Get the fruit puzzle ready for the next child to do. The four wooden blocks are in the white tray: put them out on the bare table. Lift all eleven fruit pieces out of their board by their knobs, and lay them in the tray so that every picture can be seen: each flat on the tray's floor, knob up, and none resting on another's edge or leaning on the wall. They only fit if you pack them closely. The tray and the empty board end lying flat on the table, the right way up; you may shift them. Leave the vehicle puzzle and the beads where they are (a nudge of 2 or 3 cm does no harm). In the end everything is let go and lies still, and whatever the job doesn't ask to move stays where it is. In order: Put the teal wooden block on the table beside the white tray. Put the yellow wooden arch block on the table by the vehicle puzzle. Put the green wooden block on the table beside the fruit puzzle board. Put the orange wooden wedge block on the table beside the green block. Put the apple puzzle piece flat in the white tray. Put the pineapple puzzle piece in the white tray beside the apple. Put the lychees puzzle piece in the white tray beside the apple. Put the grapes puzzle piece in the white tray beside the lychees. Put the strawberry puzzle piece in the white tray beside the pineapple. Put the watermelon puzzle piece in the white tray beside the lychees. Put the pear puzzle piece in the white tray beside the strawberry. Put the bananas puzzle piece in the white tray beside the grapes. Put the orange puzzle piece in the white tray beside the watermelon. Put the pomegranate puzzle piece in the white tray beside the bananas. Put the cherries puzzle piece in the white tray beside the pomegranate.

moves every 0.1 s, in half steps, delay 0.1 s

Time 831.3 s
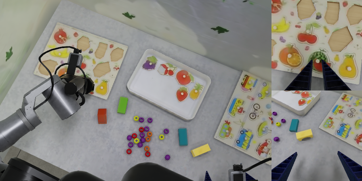C573 R572758262492571570599501511103e600671163 L453774343508587549599500484024e402699267

L502500499500500500476
L502500499500500500489
L503500501500500500494
L503500501500500500494
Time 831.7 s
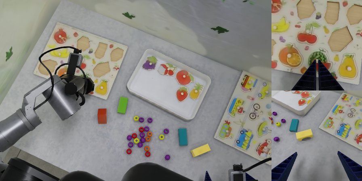C573 R572758262492571570599501511103e600671163 L454774343508587549599500484007e402699267

L500500500500500500494
hold
L500492500
L500484500
L511466500
L520452501499502498494
L562448504501510497494
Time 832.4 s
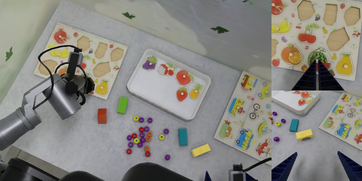C573 R572758262492571570599501511103e600671163 L456768343508587548599500483007e403699270

L593456502502516499494
L623474497501522497494
L629486499502522499494
L630496498500522500494
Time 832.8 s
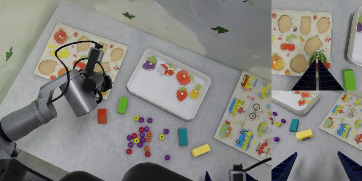C573 R572758262492571570599501511103e600671163 L478762342515587548595500470007e413702277

L630498498500522500494
L629498499500522500494e596522531
L628500497500522500494e599516528
L628502497500520500494
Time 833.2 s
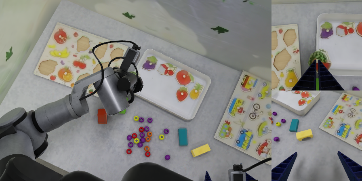C573 R572758262492571570599501511103e600671163 L505762342523587544589499455007e432705285

L626504498500520500494
L609518498500518500494
L590532499501516502494
L551538499501508502494
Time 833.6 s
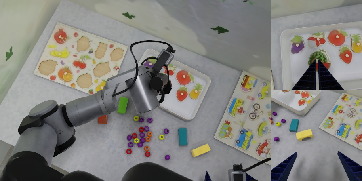C573 R572758262492571570599501511103e600671163 L528766341529587541582500443007e448705288

L522534502
L503522503
L502506499
hold
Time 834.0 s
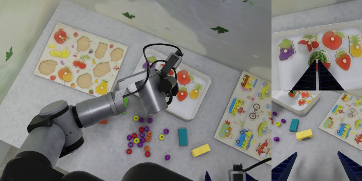C573 R572758262492571570599501511103e600671163 L531770341529587541582500442007e453705288

hold
L502512499
L504524499
L499526496
L497518499
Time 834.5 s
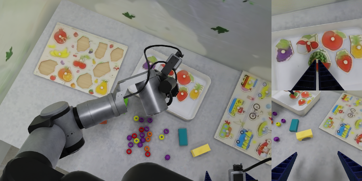C573 R572758262492571570599501511103e600671163 L531773341529587541582500442007e453706288

L500508500
hold
L499500498500500500514
L500500500500500500513
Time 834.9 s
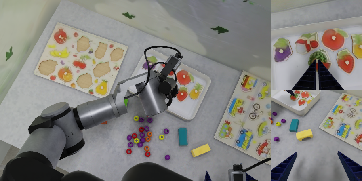C573 R572758262492571570599501511103e600671163 L531774341529587541582500442010e453706287

L500500500500500500509e496492512
Le496492512
hold
hold
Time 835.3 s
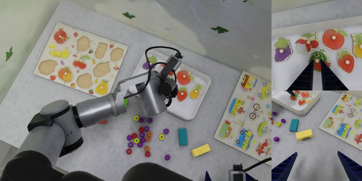C573 R572758262492571570599501511103e600671163 L531774341529587541582500442018e452705289

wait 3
L496484500
L491466499
L463454498500502500506
L433448494500504500506
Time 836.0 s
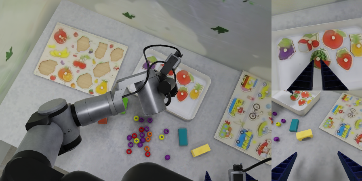C573 R572758262492571570599501511103e600671163 L528768340529587541581500442021e446704289

L400464492500506500500
L383478488499506498500
L370494487500506500500
L375496487502508499500
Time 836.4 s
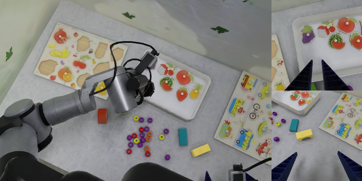C573 R572758262492571570599501511103e600671163 L504763339531587539578500438024e425701287

L374502485500508500500
L375504487500508500500
L390518489e417464449
L406532492500504500500e440474451
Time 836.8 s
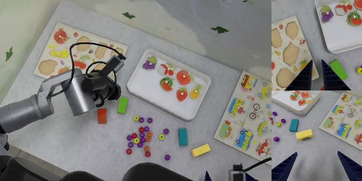C573 R572758262492571570599501511103e600671163 L479765336533586538575500434024e404694279

L445536492
L468536500
L491520499
L495510498
